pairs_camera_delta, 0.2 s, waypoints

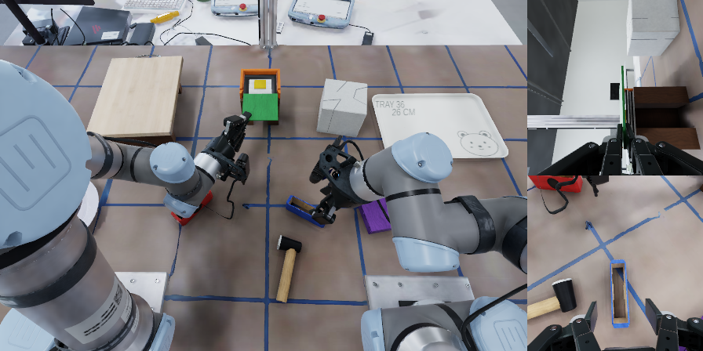R 135 65 670, -31 29 91, 51 -75 42, 60. L -47 -162 764, 49 -76 42, 1 49 87, 3. Camera 725, -1 -49 -87

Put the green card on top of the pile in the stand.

R: position x=+0 y=+0 z=+0 rotation rx=+0.0 ry=+0.0 rz=+0.0 grip=-1 | L: position x=+0 y=-16 z=+13 rotation rx=-0.1 ry=+0.0 rz=+0.0 grip=-3
